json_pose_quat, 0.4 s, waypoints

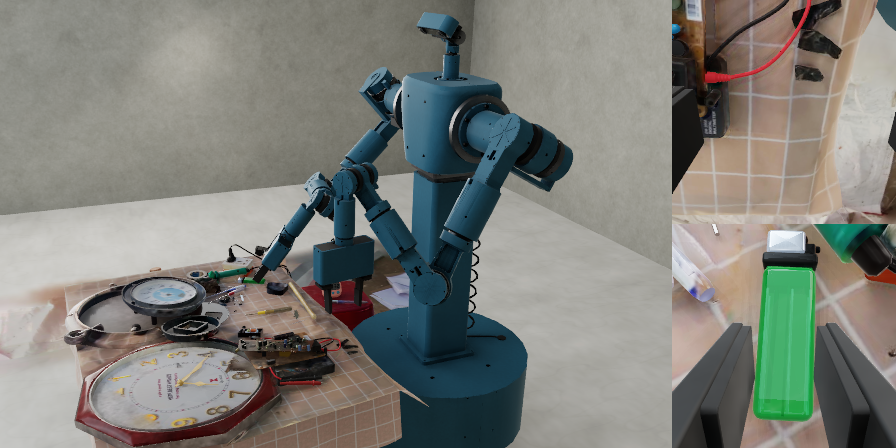R 519 -153 24, 53 -24 -82, -42 -91 -1, 23. L 425 305 131, 1 -1 -100, -99 -17 0, 72. Camera 945 1678 867, -32 -88 -34, -94 34 0
{"right": {"position": [0.519, -0.153, 0.024], "rotation": [0.062, 0.930, -0.206, 0.297], "gripper": 0.023}, "left": {"position": [0.425, 0.305, 0.131], "rotation": [0.001, 0.763, -0.646, 0.005], "gripper": 0.072}}

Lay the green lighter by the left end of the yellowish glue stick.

{"right": {"position": [0.518, -0.150, 0.027], "gripper": 0.014}, "left": {"rotation": [0.001, 0.763, -0.647, 0.006], "gripper": 0.071}}
